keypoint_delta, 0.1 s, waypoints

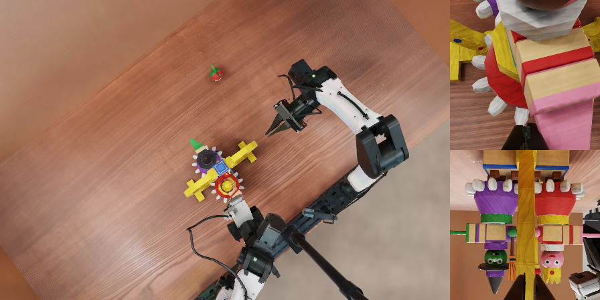R 134 1111 155, -69 47 -55, 62 -2 -78, 5. L 34 1154 -62, -33 71 62, 87 -3 50, 0. Camera 1273, 0 100 9, 100 0 0

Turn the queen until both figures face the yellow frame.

R499500500499500502504500495 L547486557477510475478487497
